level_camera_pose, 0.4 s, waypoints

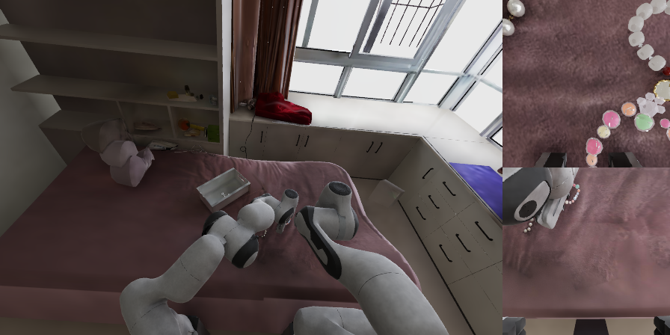R 291 792 436, -2 100 4, 100 2 -5, 78. L 223 1119 654, -1 100 0, 43 1 90, 27. Camera 1148, 2 71 71, 100 -3 0
R573698359498600504600502495078 L556780413499600500543501590027

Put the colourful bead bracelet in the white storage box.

L556780414499600499543501590021
